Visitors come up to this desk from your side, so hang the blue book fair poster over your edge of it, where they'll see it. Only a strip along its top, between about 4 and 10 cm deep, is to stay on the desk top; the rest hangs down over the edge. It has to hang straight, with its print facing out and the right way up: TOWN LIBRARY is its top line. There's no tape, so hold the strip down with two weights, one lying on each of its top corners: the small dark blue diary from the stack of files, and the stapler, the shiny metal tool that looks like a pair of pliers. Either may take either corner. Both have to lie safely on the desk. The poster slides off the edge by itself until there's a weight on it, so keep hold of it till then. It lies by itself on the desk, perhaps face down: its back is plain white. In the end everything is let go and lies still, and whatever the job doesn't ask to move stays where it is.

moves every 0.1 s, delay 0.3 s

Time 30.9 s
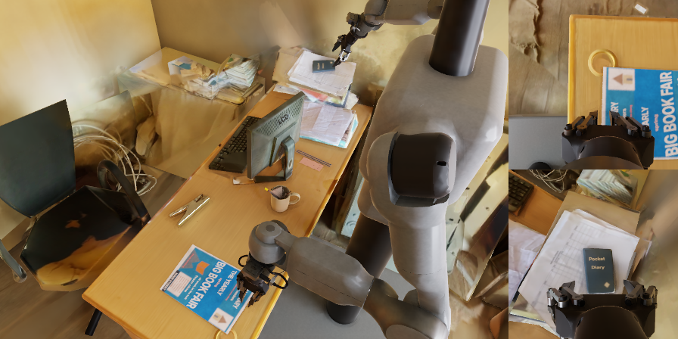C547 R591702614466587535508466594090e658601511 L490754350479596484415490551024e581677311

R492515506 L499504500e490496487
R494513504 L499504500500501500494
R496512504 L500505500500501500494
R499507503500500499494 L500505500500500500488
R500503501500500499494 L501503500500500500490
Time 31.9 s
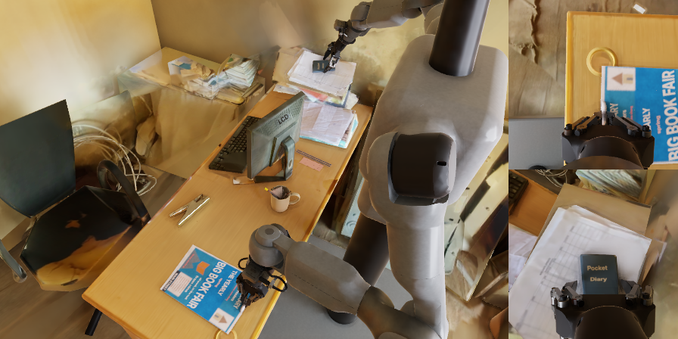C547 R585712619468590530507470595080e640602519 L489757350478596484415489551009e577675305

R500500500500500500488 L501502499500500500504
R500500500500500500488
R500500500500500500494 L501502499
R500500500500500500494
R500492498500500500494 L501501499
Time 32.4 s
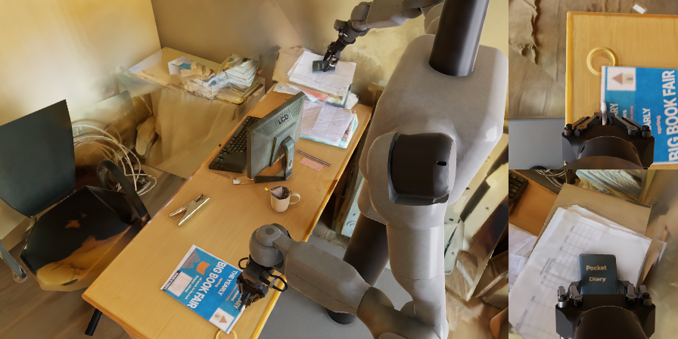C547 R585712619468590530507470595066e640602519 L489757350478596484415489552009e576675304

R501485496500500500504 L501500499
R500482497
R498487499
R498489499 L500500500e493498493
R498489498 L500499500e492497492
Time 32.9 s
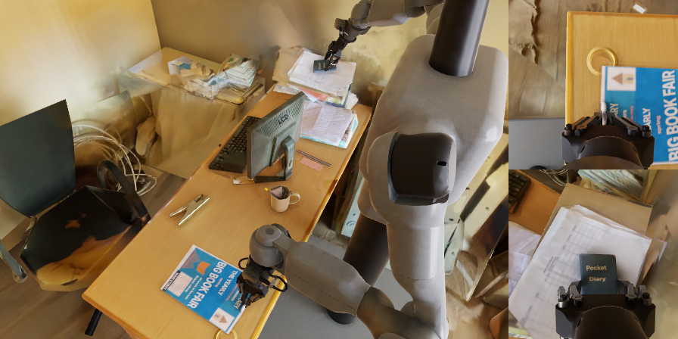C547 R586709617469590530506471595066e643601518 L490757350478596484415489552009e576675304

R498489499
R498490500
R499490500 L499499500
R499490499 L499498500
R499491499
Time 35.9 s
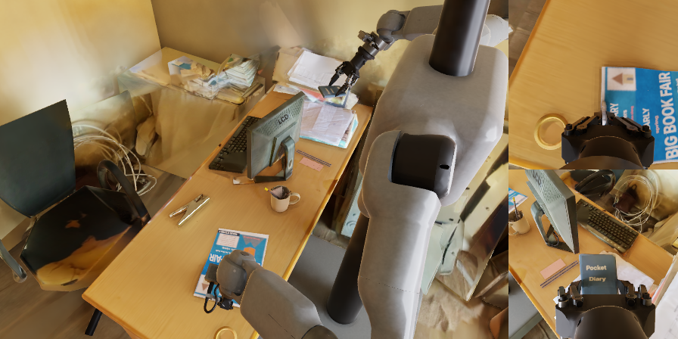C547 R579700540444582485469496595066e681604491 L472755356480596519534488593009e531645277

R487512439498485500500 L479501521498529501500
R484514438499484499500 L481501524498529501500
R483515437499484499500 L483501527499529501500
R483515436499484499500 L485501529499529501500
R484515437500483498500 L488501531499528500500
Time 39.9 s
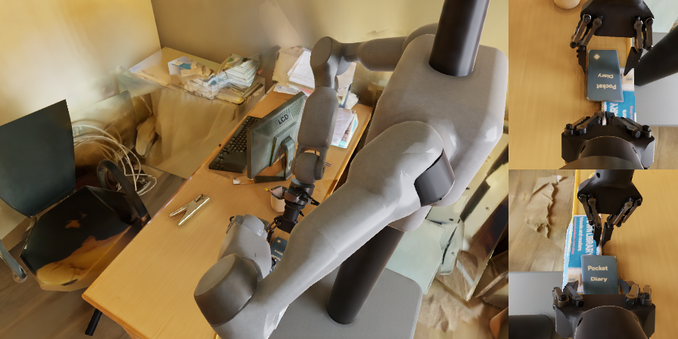C547 R518756395475587457413499549078e562635497 L508757379522596518587489452008e491628299

R504471512e502474515
R502470513e501471514
R500482509
R498494505
R499499502
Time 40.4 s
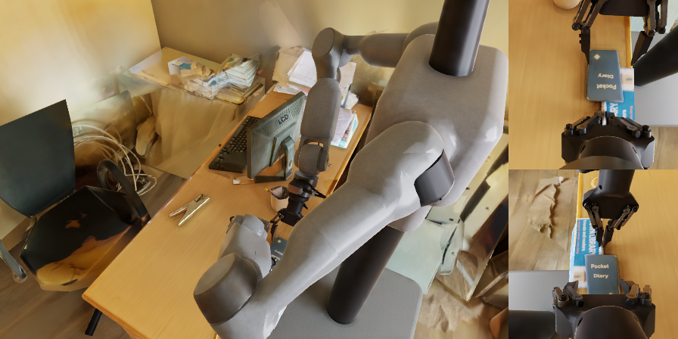C547 R522746398476587457413500549078e563629501 L509757379522596518587489452008e491628299

hold
hold
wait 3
R502496504 L500500500500500500514
R505492508 L500499500500500500506
R508486514 L500494500500500500506
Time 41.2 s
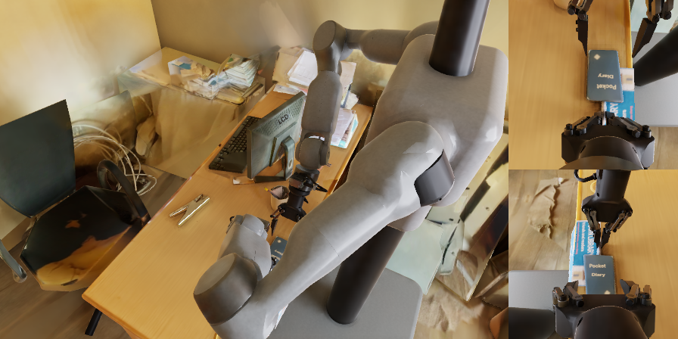C547 R521745399475587457413499549078e563625503 L508757379522596518587489452008e491628299

R510482518 L500489499
R510481521500501500506e510473514 L484480513501501501510
R510481522500501500506e511471514 L468474527502503502509
R510481522501500500507 L456473537503503504514
R510480521 L455476535502503504510
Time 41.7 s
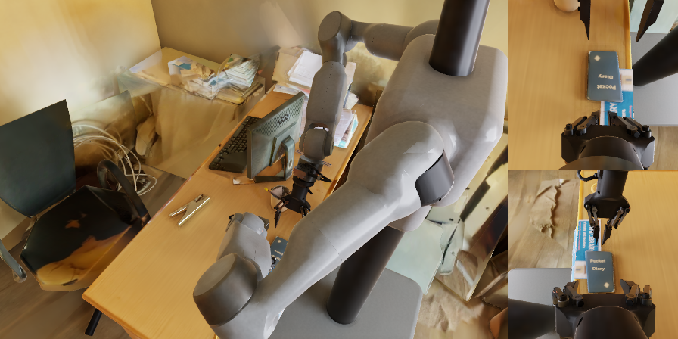C547 R526738406475587457413500550080e569618508 L507753380522596517587489451020e490626300

R511481522 L454482536502503504514
R511483523 L451487538503503504510
R511484523 L450493538502503504514
R511484523 L447496539502502505510
R511486524e526476510 L447497539502502505513
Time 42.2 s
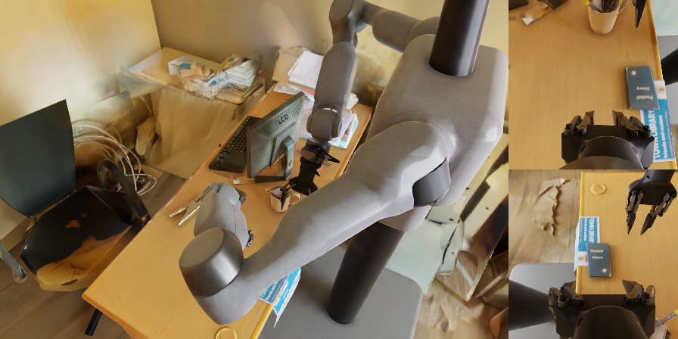C547 R531728416476587457413500549087e577606515 L485742399518596521583496445040e483624311

R511487525e527477509 L447498538502503504509
R512487526 L446498538502503504513
R512487526 L445497537502502504510e497510542
R510489523 L447497535502502504513e500511543
R508490520 L451499534502501504509
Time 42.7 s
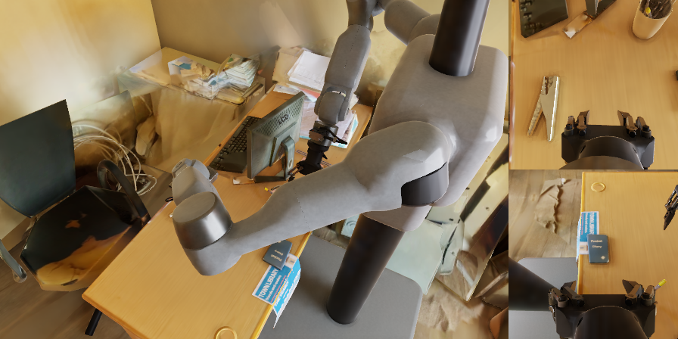C547 R537722426476587457413500549087e589597520 L463740419514596524580504440058e478625329

R506492514 L464501523500500503508
R503495510 L474499514500500502500
R501498504 L486499504
L495500499
hold
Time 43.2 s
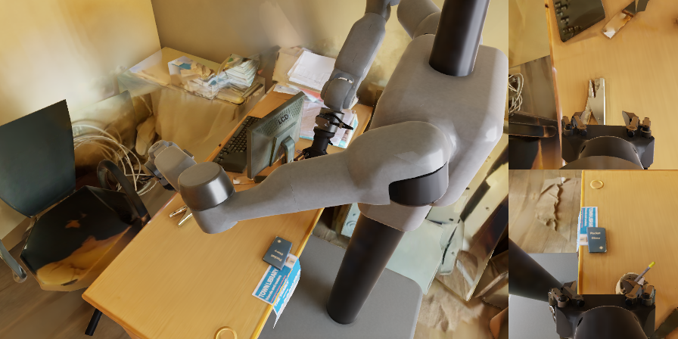C547 R542717436475587458413500550087e603590522 L441739437509596527576511436074e478629350

hold
hold
hold
hold
hold
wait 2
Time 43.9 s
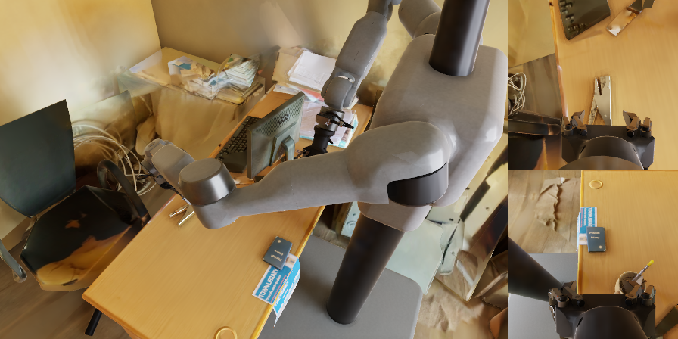C547 R542717436475587458413499550087e604590522 L440739437509596527576511436075e479629353

L503511506
L505523512
L507528515500499499500
L504527512
L501522509
L501519506
L500515503
L500513501
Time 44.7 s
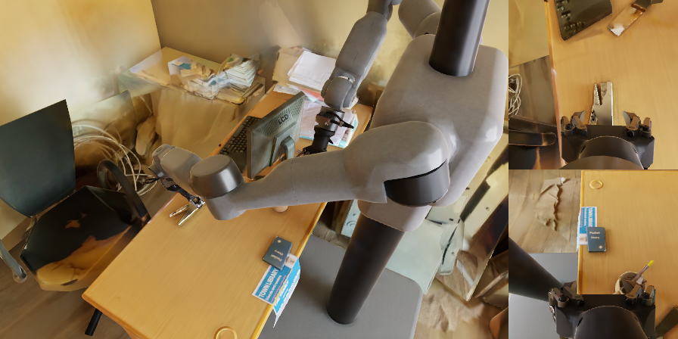C547 R542717436475587458413499550087e604590522 L443751443510596527577510437075e483636362

L499507500499500501460
L499503500499500501460
L498500500500500501460
L499500500500500500460
L499500500500500500460
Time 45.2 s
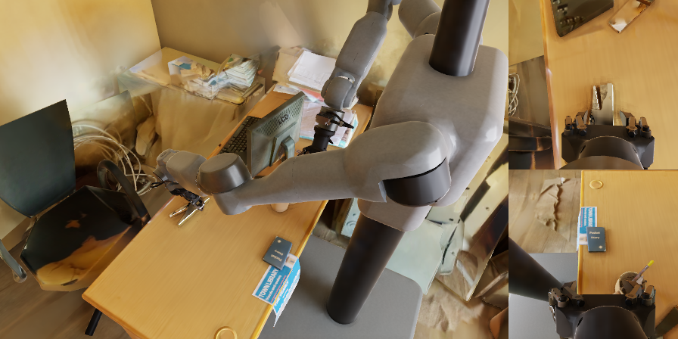C547 R542717436475587458413499550087e604590522 L444756444509596526577510437054e486639367

L499500500500500500460
hold
L501491497
L502483495
L503476497
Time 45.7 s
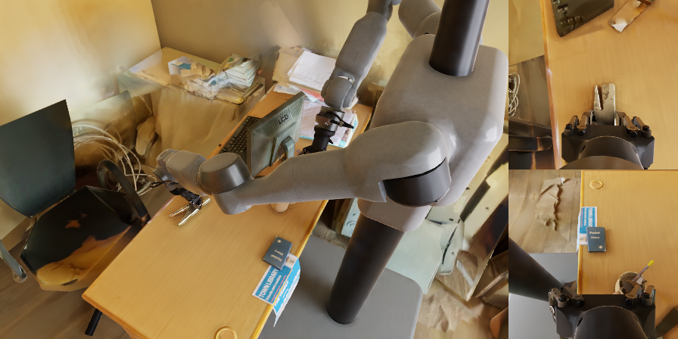C547 R542717436475587458413499550087e604590522 L444756444509596526577510437045e486638366

L506474500
L506484503
L503492504e500501495
L502497504e501503498
L501498503
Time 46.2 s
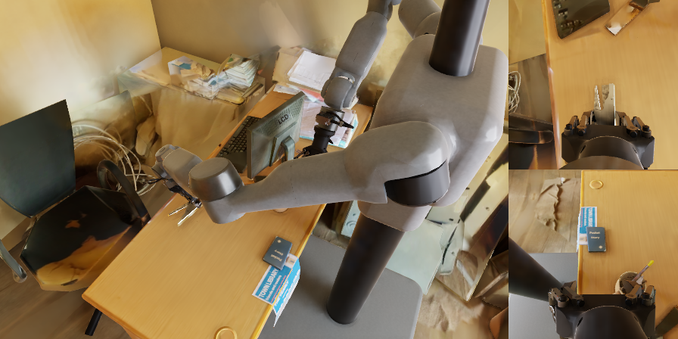C547 R542717436475587458413499550087e604590522 L444749441508596526577510437045e482634358

L501498502
L500498502
L500498502
L500498502
L499498501
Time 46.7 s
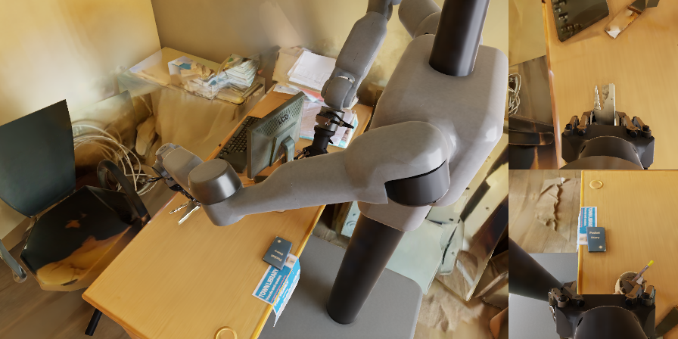C547 R542717436475587458413499550087e604590522 L445748441509596526577510437045e482635357

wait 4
L505500494
L510500487499499500490
L522499473499498499490
L533499463500498498490
L541500455499498497490
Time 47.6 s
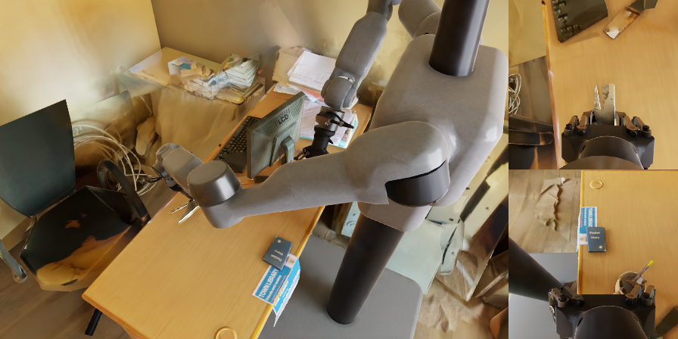C547 R542717436475587458413499550087e604590522 L446747440509596526577510437045e481634353

L545500456499498497490
L546499457500498497490e510500446
L545500455499498497490e514500447
L543498456499498498490
L542497457500498498490
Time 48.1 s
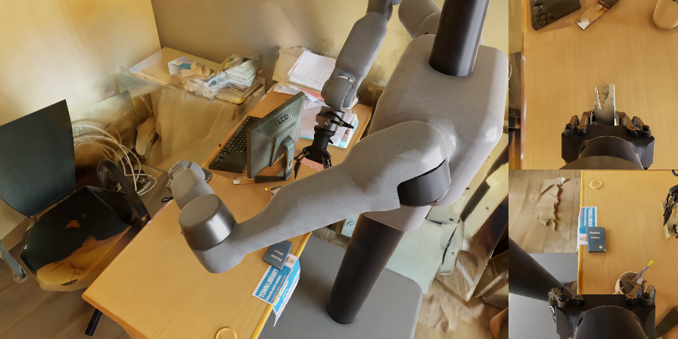C547 R542717436475587458413499550087e604590522 L462746415509597524582507443045e482631326

L542498455500498498490
L543499454499498497490
L544499454499498497490
L543499454499497497490
L541503456499497497490
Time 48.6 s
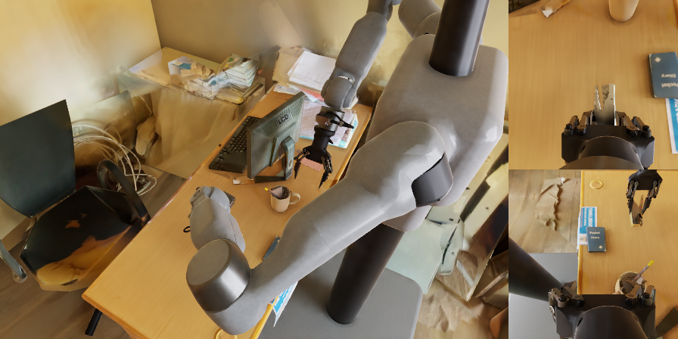C547 R542717436475587458413499550087e604590522 L481745391510597523585504447045e490627301

L538506460499498497490e523492471
L531513469e517498481
L523519477
L516519484
L513517485
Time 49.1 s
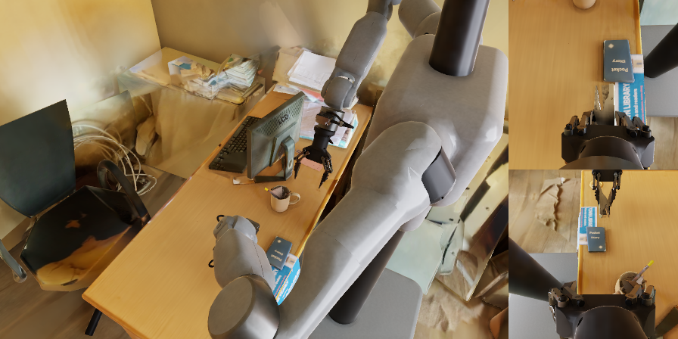C547 R542717436475587458413499550087e604590522 L496746371512597523587500451045e499622286

L506513492
L504511496
L503509498
L503507498
L503505498499500500517
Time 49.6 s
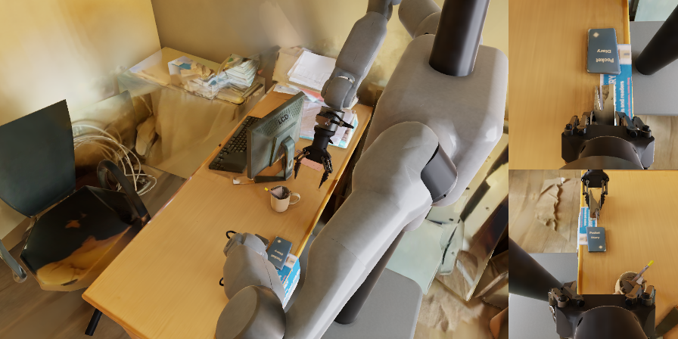C547 R542717436475587458413499550087e604590522 L501753366513597523587500451045e501623284

L503503498499500500517
L503502498500500499514
L503502498
L503502497
L503502497
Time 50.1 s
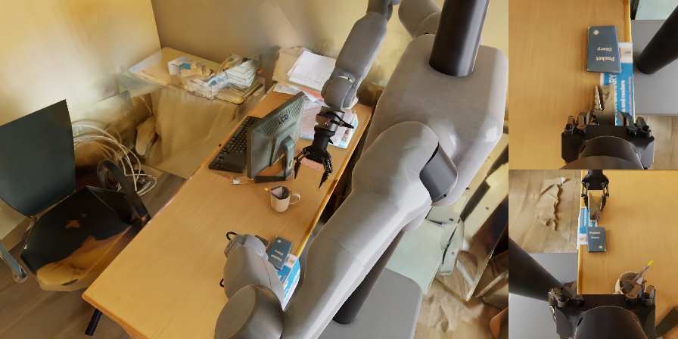C547 R542717436475587458413499550087e604590522 L501755366512597523587500451058e501624284

L502501498
L500487499
L499472499
L493463499501500501505
L488461498501500501505
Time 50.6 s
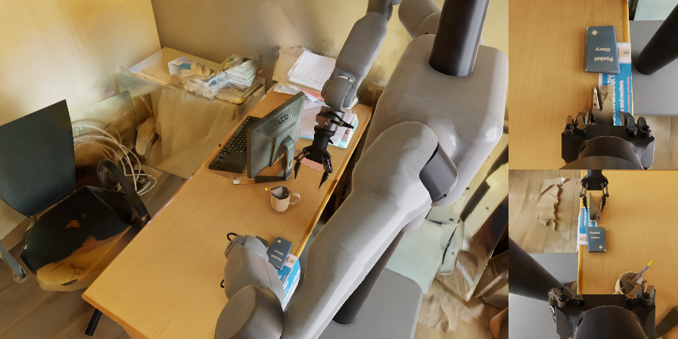C547 R542717436475587458413499550087e604590522 L502755365513597522587499451060e501623284

L481461492501500501511
L477461491501501501509
L481472492500500501509
L487481498501500501505
L495491500
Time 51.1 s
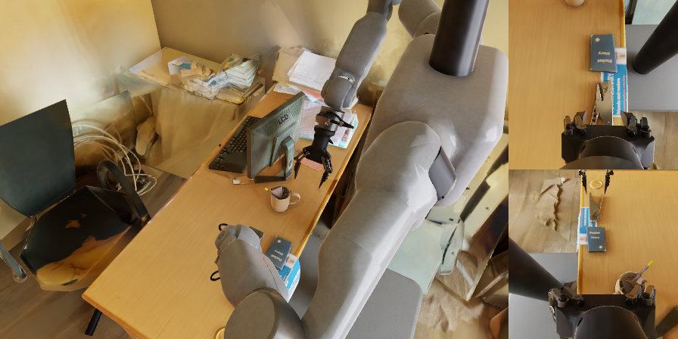C547 R542717436475587458413499550087e604590522 L496735359514597522587499451071e506613277

L497496501
L499498502
L499498502
L499498502
L499498502
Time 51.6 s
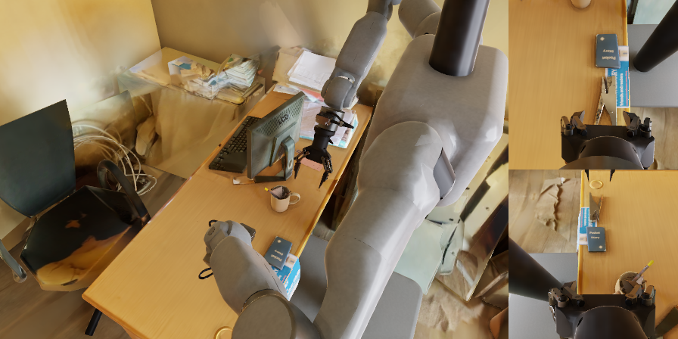C547 R542717436475587458413499550087e604590522 L493731358513597522587500451075e508609274

hold
hold
hold
hold
hold
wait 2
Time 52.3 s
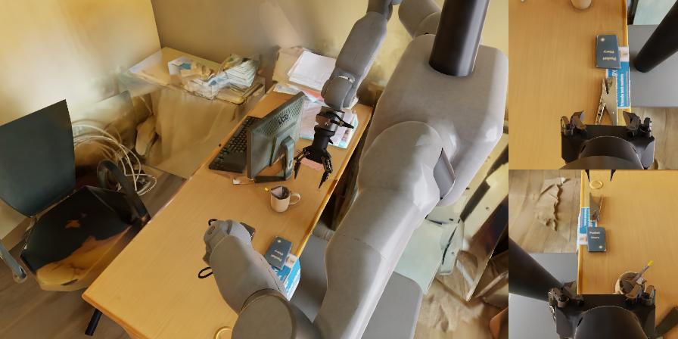C547 R542717436475587458413499550087e604590522 L493730359513597522587500451075e508609274

hold
hold
hold
hold
hold
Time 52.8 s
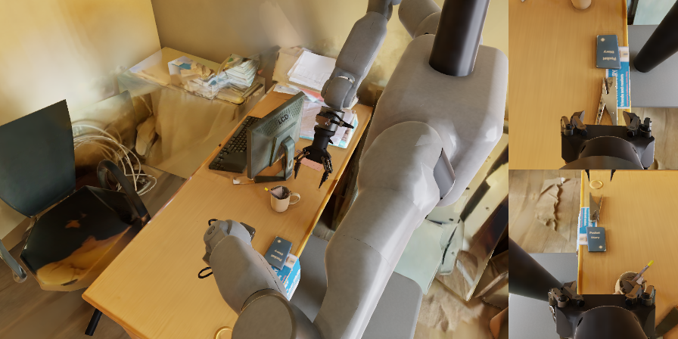C547 R542717436475587458413499550087e604590522 L493730359513597522587500451075e508609274

hold
hold
hold
hold
hold
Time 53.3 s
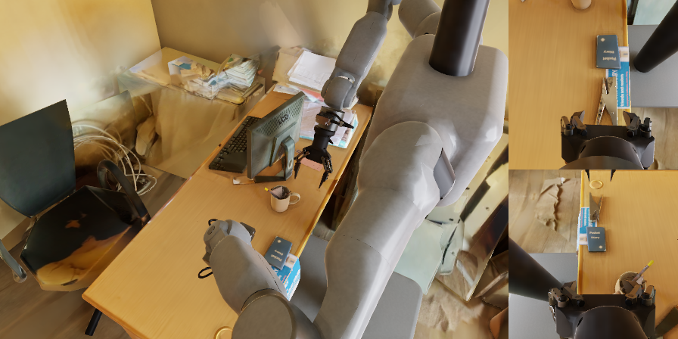C547 R542717436475587458413499550087e604590522 L493730359513597522587500451075e508609274

done
